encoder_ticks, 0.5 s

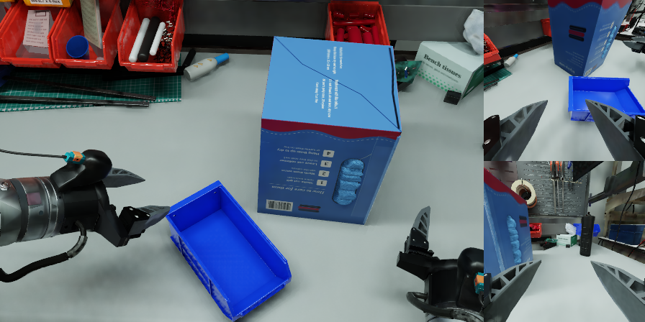R joints -27 -10 -22 -138 50 -24 -80, 446 -283 102, 98 -21 -5, -21 -98 -1, 76. L joints 90 -36 -103 -125 -40 59 -40, 441 155 109, 57 -59 -57, -72 -69 -1, 60. Camera 73 -8 658, 63 5 -77, 9 -100 0
1738,1933,1796,479,2611,1772,1138,76,3073,1633,881,623,1589,2720,1593,60

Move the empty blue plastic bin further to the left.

1738,1933,1796,479,2611,1772,1138,76,2870,1802,1121,661,1386,2725,1717,53
